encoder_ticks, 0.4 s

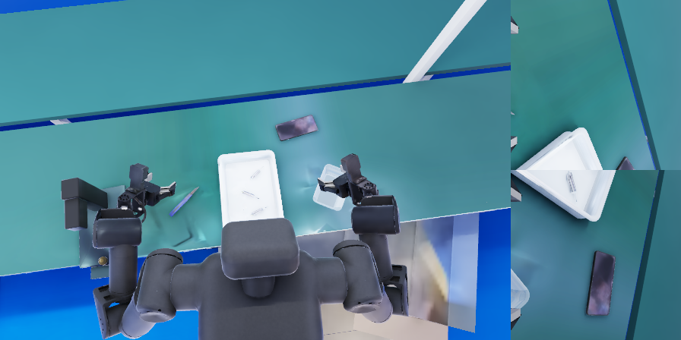R joints 18 -24 -17 -151 -3 82 45, 347 -268 200, 60 38 -71, 47 -88 -7, 91. L joints 21 29 29 -147 19 77 -37, 351 320 199, 63 -34 -69, -41 -91 7, 89. Camera 23 1 1298, 30 -1 -95, -4 -100 -1
2254,1776,1850,325,2013,2980,2557,91,2292,2382,2377,379,2266,2919,1625,89

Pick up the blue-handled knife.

2162,1700,1964,353,1984,3051,2572,81,2262,2486,2341,426,2338,2954,1628,79
